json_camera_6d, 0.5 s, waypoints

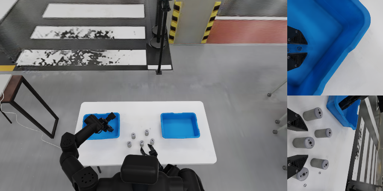R 12 406 1360, -38 -41 83, 91 -35 25, 51. L -284 296 1527, 24 34 91, 67 62 -41, 19. Camera 1458, 1 -56 -83
{"right": {"position": [0.012, 0.406, 1.360], "rotation": [-0.188, -0.846, -0.499, 0.905, -0.346, 0.247], "gripper": 0.051}, "left": {"position": [-0.284, 0.296, 1.527], "rotation": [0.707, -0.703, 0.078, 0.666, 0.624, -0.410], "gripper": 0.019}}

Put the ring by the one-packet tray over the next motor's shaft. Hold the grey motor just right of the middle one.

{"right": {"position": [0.016, 0.406, 1.365], "rotation": [-0.217, -0.858, -0.465, 0.886, -0.373, 0.275], "gripper": 0.019}, "left": {"position": [-0.280, 0.291, 1.516], "rotation": [0.707, -0.703, 0.075, 0.664, 0.624, -0.413], "gripper": 0.020}}
